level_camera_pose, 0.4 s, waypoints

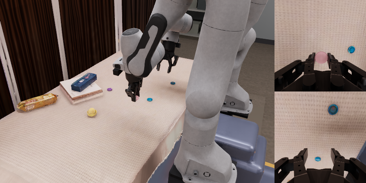R 152 600 1278, -17 93 -32, 89 1 -45, 52. L -3 616 1017, 6 99 16, 45 -17 87, 29. Camera 715, 0 50 86, 100 -1 0
R538650569483593468589501455052 L499654504506599516545483587029

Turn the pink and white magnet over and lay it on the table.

R552660579497600495589500454052 L502669504499600499546501589000
